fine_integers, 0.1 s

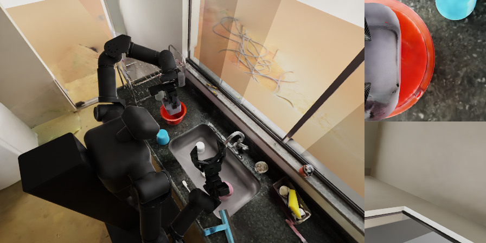R 288 -195 528, 14 55 82, 97 -25 0, 94. L 371 233 270, 2 1 -100, 17 99 1, 54. Camera -12 -460 1181, 33 49 -81, 83 -56 0
28779,-19514,52771,-5522,-4312,-17638,9421,37138,23313,26975,2677,31127,136,5380

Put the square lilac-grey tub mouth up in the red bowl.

28764,-19517,52783,-5532,-4312,-17655,9460,36988,23008,25864,2689,31187,12,8554
